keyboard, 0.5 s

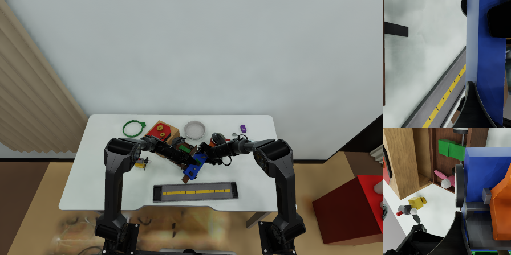R 41 940 471, -63 75 19, 65 65 -40, 60. L -13 921 429, 80 59 -12, 53 -78 -33, 38. Camera 1065, -1 82 57, 100 1 0

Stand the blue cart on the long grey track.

R> f1 s1 x41 L> a15 r11 w2 z4
